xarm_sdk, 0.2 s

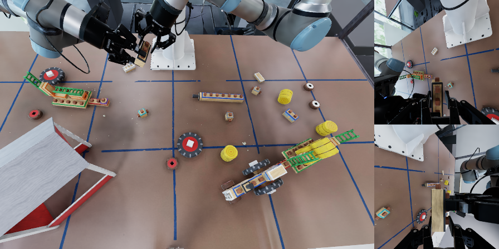R 360 -111 303, 16 83 -53, 1 53 85, 43. L 312 -90 314, -1 -53 -85, 16 83 -53, 43. Camera 803 5 700, -42 7 -90, 6 100 5
right.set_servo_cartesian([360.3, -111.2, 303.4, 122.0, 4.5, 172.0])
right.set_gripper_position(420)
left.set_servo_cartesian([312.5, -90.5, 313.7, -147.9, 4.3, 171.7])
left.set_gripper_position(414)

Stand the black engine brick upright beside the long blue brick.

right.set_gripper_position(326)
left.set_servo_cartesian([312.2, -101.5, 297.6, -147.8, 4.6, 171.8])
left.set_gripper_position(357)
